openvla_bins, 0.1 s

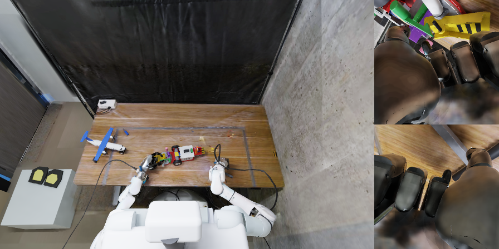R 230 312 1390, 19 64 75, -46 73 -51, 37, tips -30 -137 240, -28 -185 241, -7 -144 142, 13 -146 138, 32 -150 128. L -174 243 1400, 87 -3 50, -35 -75 56, 27, tips -32 150 231, -33 185 232, -12 152 144, 5 158 133, 24 162 123. Camera 1373, 2 -55 -83

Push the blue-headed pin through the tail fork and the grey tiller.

128 128 128 128 128 128 107 128 128 128 128 128 128 128 128 128 128 128 128 128 128 128 128 128 128 128 128 128 81 128 128 128 128 128 128 128 128 128 128 128 128 128 128 128
